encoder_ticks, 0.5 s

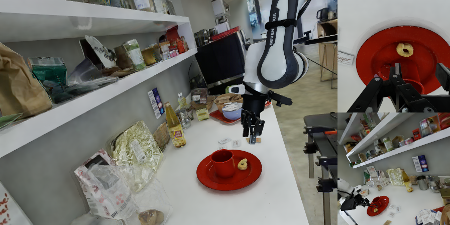R joints -56 8 64 -164 30 185 -49, 414 42 132, 28 12 -95, -43 90 -1, 52. Camera 332 716 525, 47 -83 -29, -87 -38 -31
1411,2135,2781,184,2388,4149,1493,52

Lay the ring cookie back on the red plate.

1415,2142,2774,186,2386,4152,1494,53
